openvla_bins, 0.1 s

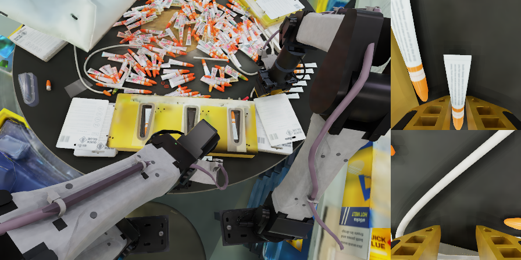R 236 -122 649, -4 42 91, 97 -19 13, 33. L -42 110 551, -4 24 97, -10 96 -25, 13. Camera 568, 3 -37 -93

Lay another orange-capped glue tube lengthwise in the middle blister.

130 128 118 132 126 138 91 129 125 121 129 129 128 14
